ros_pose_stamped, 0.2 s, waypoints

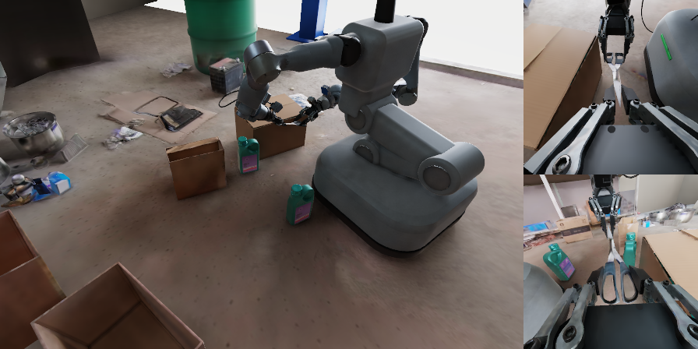R 251 156 260, -1 95 -30, 100 -1 -8, 49. L 243 256 290, 3 -76 -64, -100 -8 5, 12. Camera -709 1080 1105, 60 -43 -68, -58 -81 0
right_pose: {position: {x: 0.2510, y: 0.1565, z: 0.2601}, orientation: {x: -0.589, y: -0.550, z: -0.398, w: 0.439}}
right_gripper: {position: 0.0488}
left_pose: {position: {x: 0.2433, y: 0.2558, z: 0.2900}, orientation: {x: 0.674, y: -0.607, z: 0.295, w: 0.301}}
left_gripper: {position: 0.0124}

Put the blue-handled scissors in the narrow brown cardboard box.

right_pose: {position: {x: 0.2510, y: 0.1565, z: 0.2601}, orientation: {x: -0.591, y: -0.551, z: -0.396, w: 0.436}}
right_gripper: {position: 0.0722}
left_pose: {position: {x: 0.2423, y: 0.2562, z: 0.2892}, orientation: {x: 0.673, y: -0.608, z: 0.292, w: 0.305}}
left_gripper: {position: 0.0000}
